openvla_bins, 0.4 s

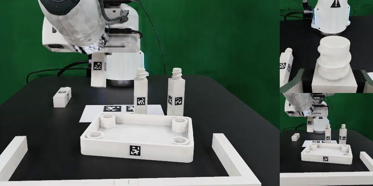R -97 -102 690, 6 17 98, 100 2 -7, 30. Camera 261, 1 -96 -28

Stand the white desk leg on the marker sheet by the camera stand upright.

140 144 129 171 119 126 0
